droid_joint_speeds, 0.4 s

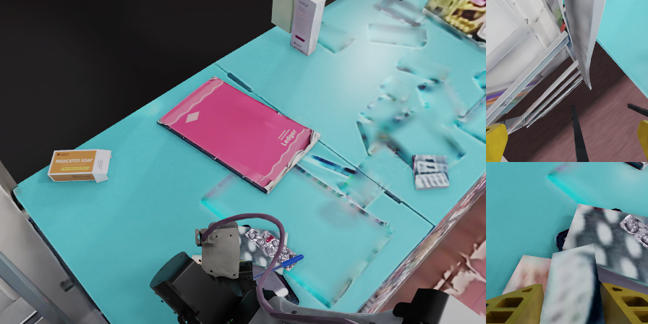R joints 50 117 65 -2 34 38, 366 -16 38, 74 2 -67, 2 -100 0, 41. L joints 12 78 97 -84 6 11, 273 351 307, 43 -1 -90, -1 -100 1, 94. Camera 68 -33 698, 61 -4 -79, -7 -100 0

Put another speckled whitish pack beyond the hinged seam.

[-0.22, -0.24, 0.04, -0.04, -0.14, -0.15, 0.63, 0.00, 0.00, 0.00, 0.00, 0.00, 0.00, 0.00]
